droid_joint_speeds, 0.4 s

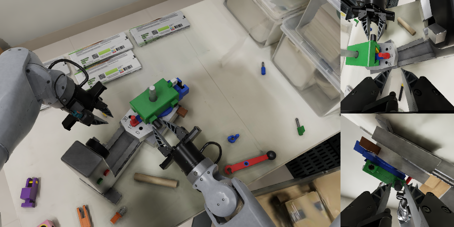R joints -118 -97 88 -104 140 20 -4, 418 -101 107, 97 24 0, -21 83 -52, 28. L joints 5 -77 22 -42 -15 -57 -55, 503 13 112, -19 -46 -87, -24 88 -41, 20. Camera 117 23 809, 41 -21 -89, -47 -89 0

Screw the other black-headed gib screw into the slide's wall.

[-0.26, 0.07, 0.06, -0.23, -0.01, -0.03, -0.05, 0.36, 0.00, 0.00, 0.00, 0.00, 0.00, 0.00, 0.00, 0.75]
